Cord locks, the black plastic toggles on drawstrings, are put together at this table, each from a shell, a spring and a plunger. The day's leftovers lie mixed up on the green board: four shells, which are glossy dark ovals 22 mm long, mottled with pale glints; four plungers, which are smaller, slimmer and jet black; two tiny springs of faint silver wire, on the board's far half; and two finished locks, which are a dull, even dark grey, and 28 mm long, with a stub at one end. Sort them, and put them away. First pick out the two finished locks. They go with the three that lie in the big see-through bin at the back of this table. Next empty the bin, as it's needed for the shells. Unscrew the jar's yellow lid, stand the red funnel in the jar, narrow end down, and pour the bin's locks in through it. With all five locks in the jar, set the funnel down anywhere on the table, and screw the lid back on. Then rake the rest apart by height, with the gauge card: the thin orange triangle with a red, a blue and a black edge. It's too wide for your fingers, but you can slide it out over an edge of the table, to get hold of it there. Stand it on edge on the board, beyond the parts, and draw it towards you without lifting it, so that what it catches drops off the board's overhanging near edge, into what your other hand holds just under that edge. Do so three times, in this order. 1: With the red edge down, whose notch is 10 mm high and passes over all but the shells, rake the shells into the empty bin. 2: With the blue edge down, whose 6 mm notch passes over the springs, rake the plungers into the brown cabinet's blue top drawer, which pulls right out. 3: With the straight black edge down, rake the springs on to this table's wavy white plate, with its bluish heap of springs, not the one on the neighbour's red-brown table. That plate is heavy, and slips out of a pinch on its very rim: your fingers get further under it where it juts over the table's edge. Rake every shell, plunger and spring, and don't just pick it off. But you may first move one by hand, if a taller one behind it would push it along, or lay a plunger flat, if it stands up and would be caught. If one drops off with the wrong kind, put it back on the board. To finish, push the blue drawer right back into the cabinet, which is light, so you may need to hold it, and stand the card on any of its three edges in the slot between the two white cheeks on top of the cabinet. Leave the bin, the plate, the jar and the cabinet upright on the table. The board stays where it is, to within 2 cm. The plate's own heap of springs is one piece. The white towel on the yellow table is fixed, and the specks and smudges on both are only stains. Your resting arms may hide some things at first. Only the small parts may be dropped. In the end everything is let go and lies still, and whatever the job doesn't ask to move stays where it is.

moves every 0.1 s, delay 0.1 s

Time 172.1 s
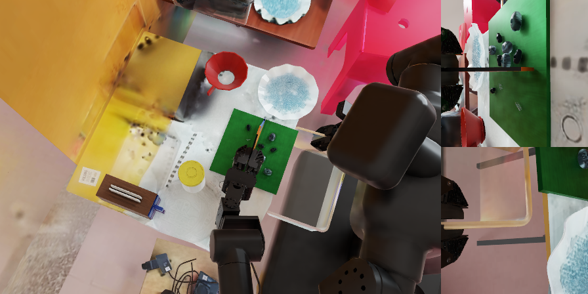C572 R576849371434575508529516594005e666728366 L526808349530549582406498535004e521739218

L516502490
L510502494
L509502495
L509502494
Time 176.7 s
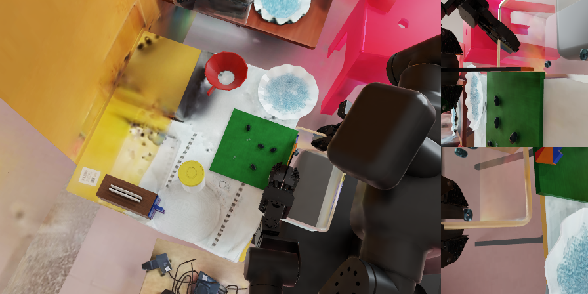C572 R578847370433574508529516594005e667727366 L550806336531551580406501535004e528736206

R528500491 L490471501
R514487502 L490482501501497496497
R507472510501499500495 L490488497499494492497
R508466515501498500495 L488488496498493491497
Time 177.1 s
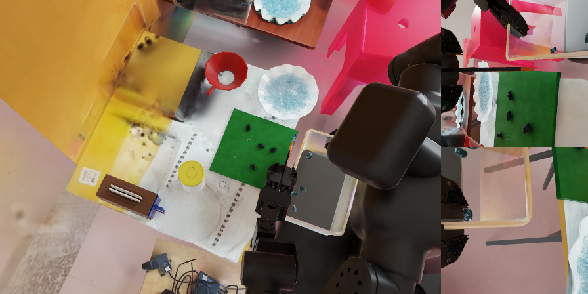C572 R587843369434575507529517594005e671720365 L547798333530551581405507531004e527731202

R507479509 L492490499499496494497
R506479509 L491491500499496494497
R507472511500499500495 L490490498498495492497
R507466514501498500495 L488490497498494491497
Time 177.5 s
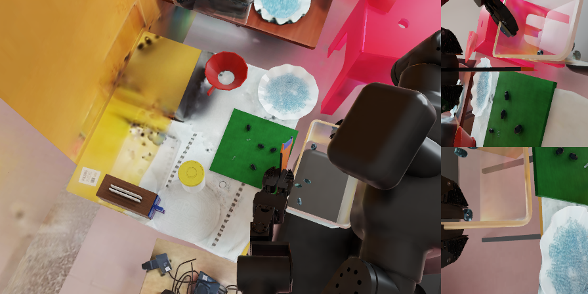C572 R589833373433574507528517595005e674710370 L544796331531551580405520523004e527729200

R505478509 L490491500500496495497
R504478509500498500495 L490492500499495495497
R506471512 L489492498498494492497
R506465515501498500495 L487491497498493491497
